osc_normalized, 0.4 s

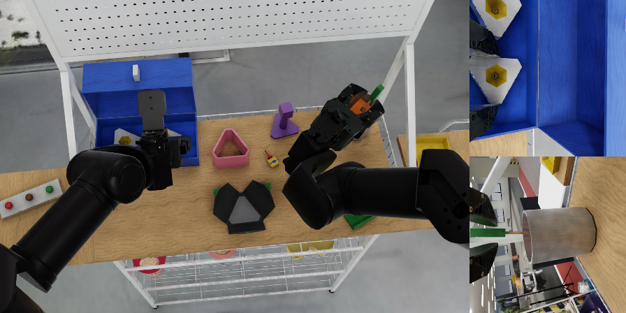R 662 -272 240, 62 -69 -38, 77 63 11, 25. L 672 155 120, 61 -2 -80, -3 -100 1, 58. Camera 146 60 1100, 43 -5 -90, -11 -99 0

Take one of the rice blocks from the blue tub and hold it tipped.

[0.001, 0.003, 0.002, 0.000, 0.000, 0.000, 0.45, 0.005, 0.001, 0.006, 0.000, -0.005, 0.000, 0.07]
